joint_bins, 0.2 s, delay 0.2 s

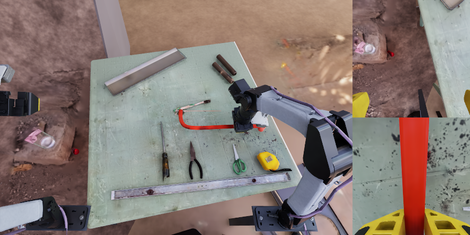R joints 22 111 78 -54 5 110, 343 -278 48, 8 -6 -100, -100 -4 -8, 16. L joints 12 77 98 -83 5 11, 278 441 313, 48 1 -88, -1 -100 -1, 94. Camera -26 -18 782, 49 0 -87, 0 -100 0

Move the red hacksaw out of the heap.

128 127 128 128 128 128 0 128 128 128 128 128 128 255
